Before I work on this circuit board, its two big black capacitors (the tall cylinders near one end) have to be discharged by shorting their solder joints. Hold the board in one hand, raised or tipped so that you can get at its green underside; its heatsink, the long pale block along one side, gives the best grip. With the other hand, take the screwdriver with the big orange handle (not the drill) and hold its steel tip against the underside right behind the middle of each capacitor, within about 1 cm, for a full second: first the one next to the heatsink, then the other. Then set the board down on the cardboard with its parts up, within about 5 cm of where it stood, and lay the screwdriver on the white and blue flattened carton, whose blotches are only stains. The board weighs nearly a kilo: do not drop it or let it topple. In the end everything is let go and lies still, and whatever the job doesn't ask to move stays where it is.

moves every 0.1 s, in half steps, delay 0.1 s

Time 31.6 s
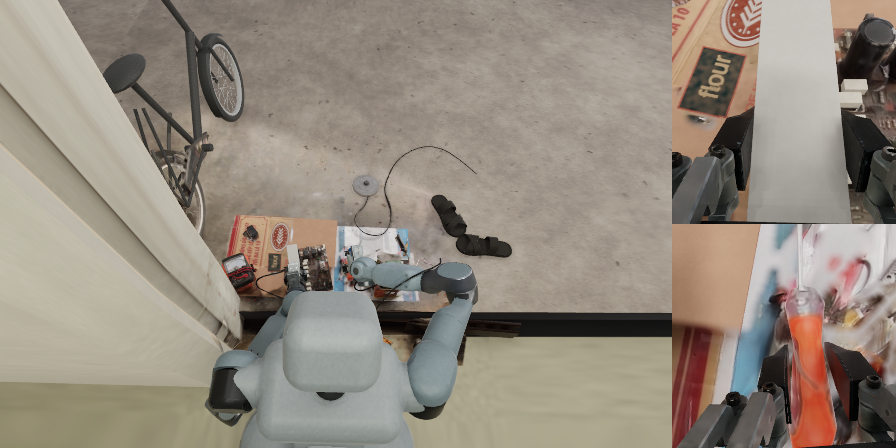C557 R525856423487588546598506516026e598738350 L466841416488563577598496519045e427795281

R517512504500502496490 L485510524498494504490
R519514504 L486512522496492502490
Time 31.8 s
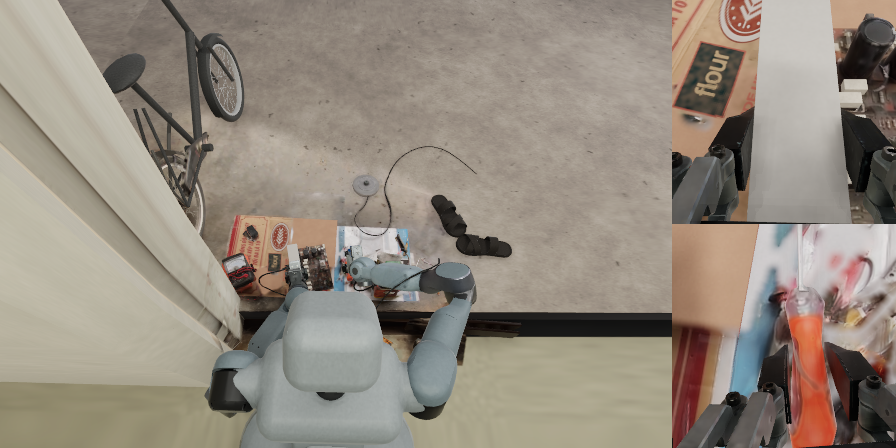C557 R525856423488588546599505516026e598739350 L466843418486564575598498520045e426795286

R517514504 L488514521496492502490
R517512504502502498490 L488508519498492502490e488494538
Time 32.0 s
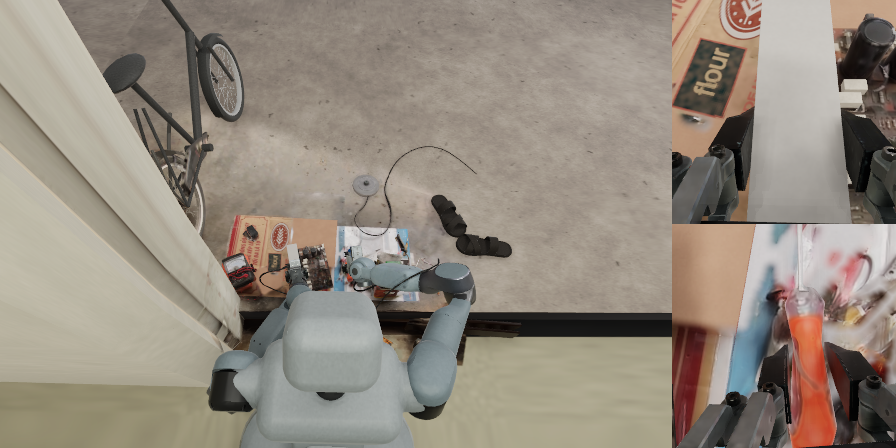C557 R525857423488588546599505516026e597739350 L466845419484566574598499521045e427795288

R515510504 L486506516500492502490e478490537
R514512502 L488504515
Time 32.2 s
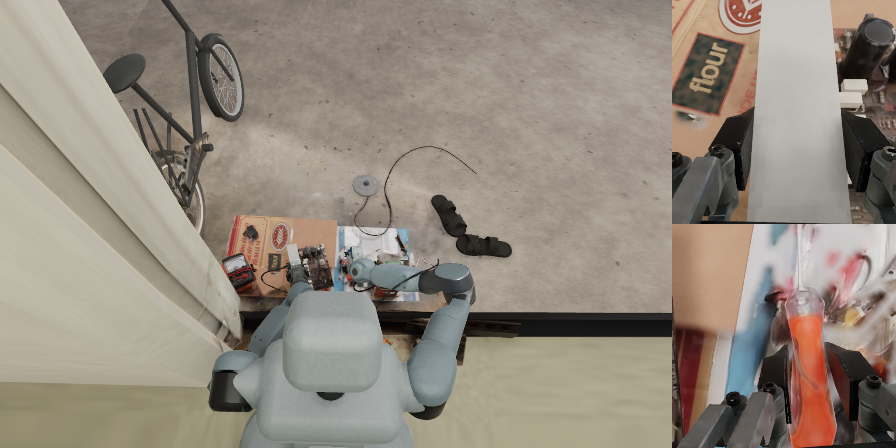C557 R525858423488588546599505515026e597740350 L466846420483567572597500523045e427795291

R515512504 L489508513500496502490
R515512504500502496490 L489512511
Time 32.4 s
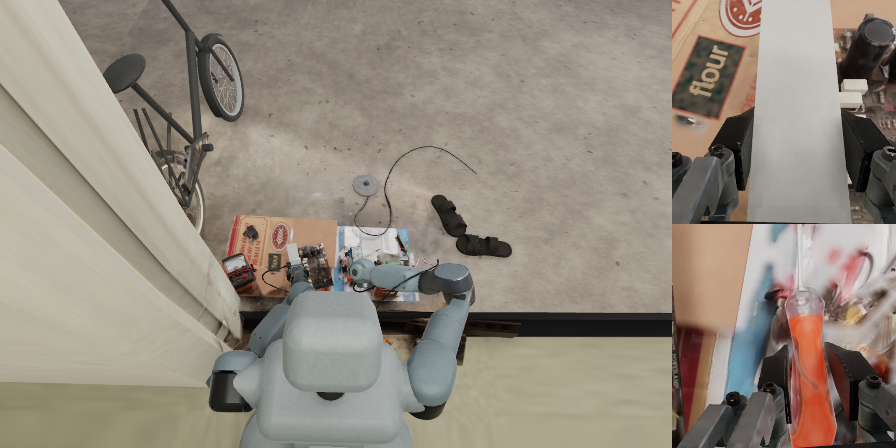C557 R525859423488588546599506515026e597740350 L466847421482567572597500524045e426794293

R517510504 L489508509e488494519
R516506502 L489506505e486494516
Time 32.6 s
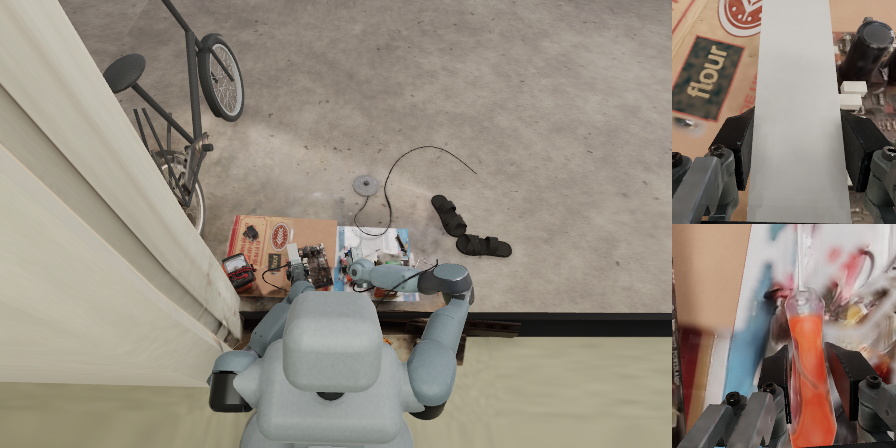C557 R525859423488588546599505515026e597740350 L466847422482567572597500524045e426794294

R517504504 L488504501
R517504504 L488504501
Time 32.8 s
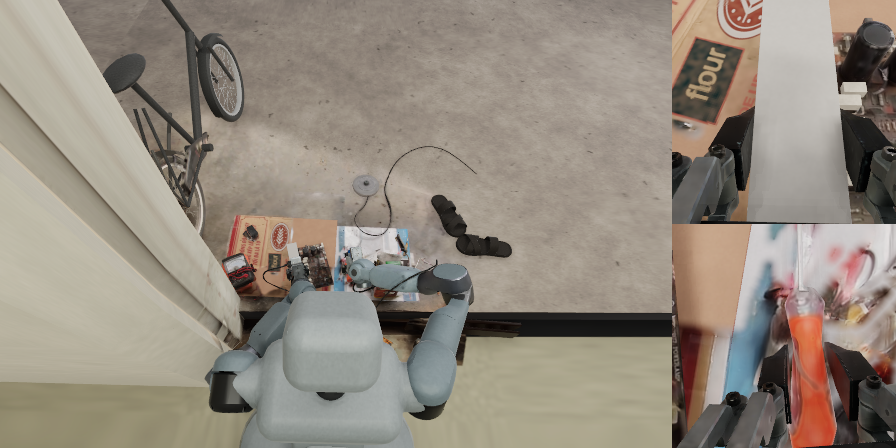C557 R525859423489588546599505515026e596740350 L466847422482567572597500524045e424793296

R516506502 L488504501
R512504503 L490504499
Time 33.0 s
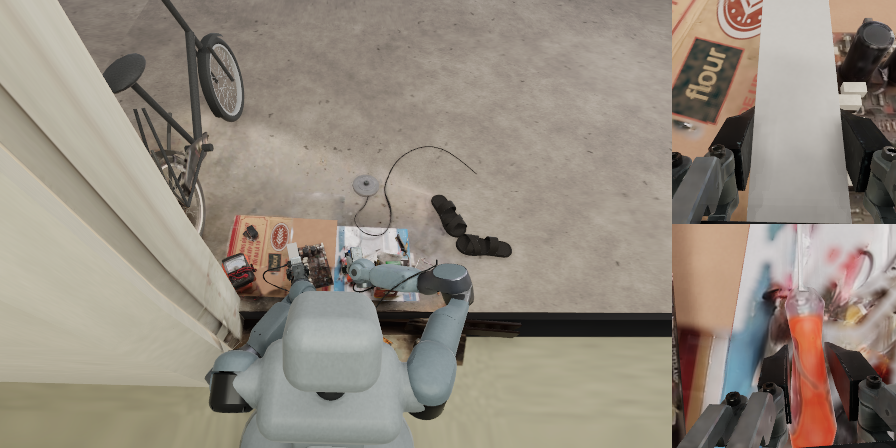C557 R525859423489588546599505514026e596740350 L466847422482567572597500524045e424793296

R510502501 L490504499
R506502501 L492504499
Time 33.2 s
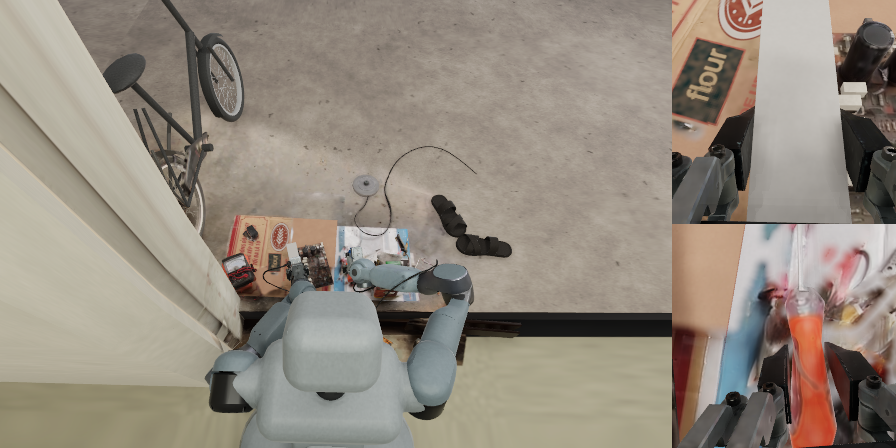C557 R526860423489588546599504514026e596741350 L466847423482566572597500524045e424793296

L494504499
L494504499
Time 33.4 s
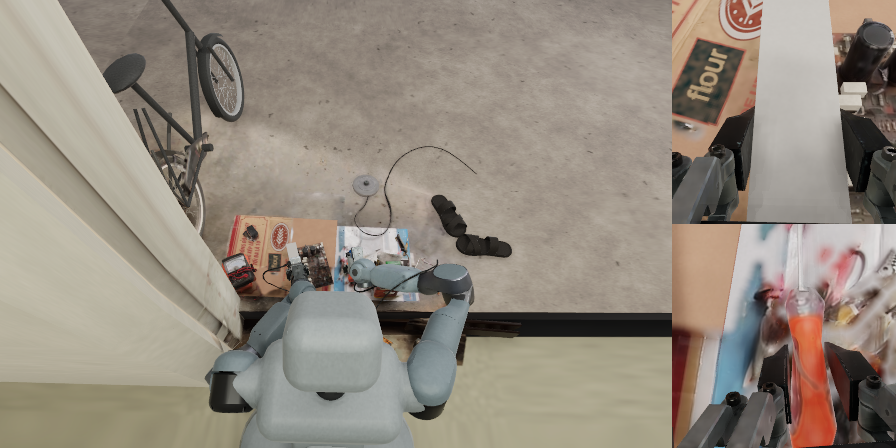C557 R527860423490588546599504514026e597740350 L465847423482566572597500525045e424793296

L496504498
L496504498
L496504498
L498502498
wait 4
R500500500500500500533 L498502498498500500540
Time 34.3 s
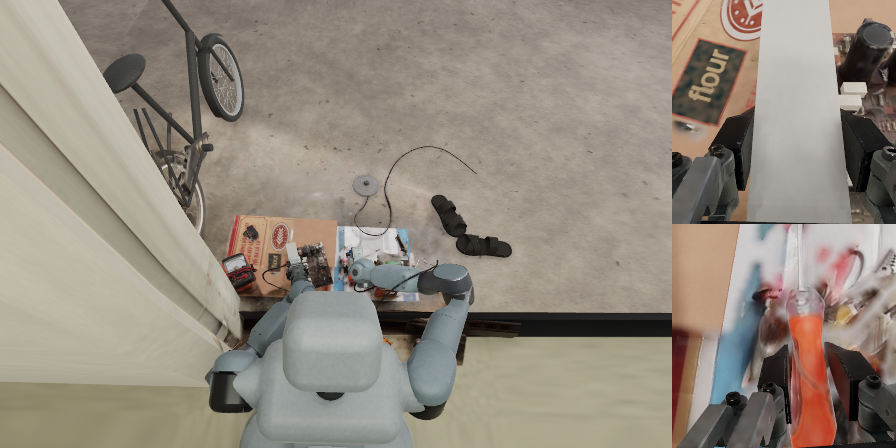C557 R527860423490588546599504514026e597741350 L465847423481566572597500525045e424793296

R500500500500500500533 L498502498498500500540
R500500500500500500528 L500500500500500500537
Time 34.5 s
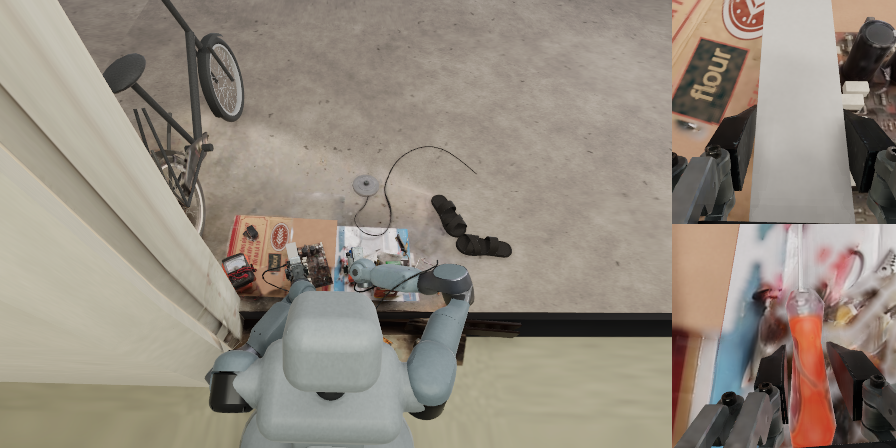C557 R527860423490588546599504514038e597741350 L464848423480567572597501526057e424793296

R500500500500500500510 L514496502502502498519
L514496502502502498505
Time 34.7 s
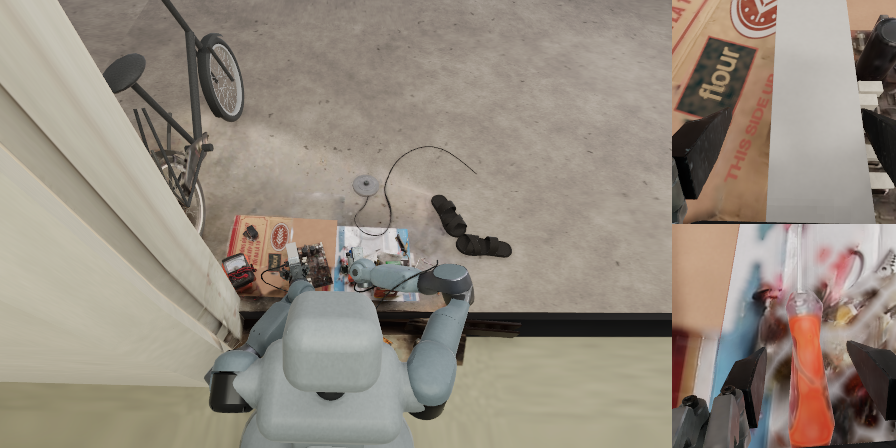C557 R527860423490588546599504514056e597741350 L463848423479567572597502526082e424793296

L510496501
L506496501
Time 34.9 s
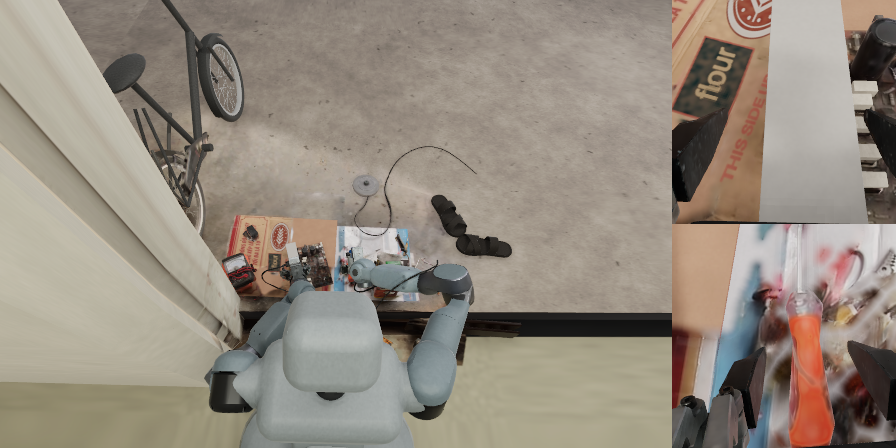C557 R527860423490588546599504514057e597741350 L464848423480567572597501526085e424793296

L504498500
R500466496 L509478475
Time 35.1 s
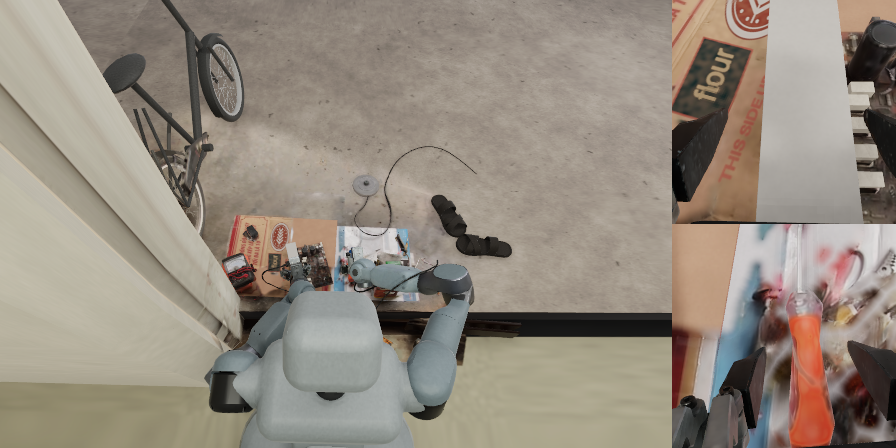C557 R527860423490588546599504514057e597740350 L464848423480567572597501526085e424793296

R499434492 L514458448
R495404491 L520440429
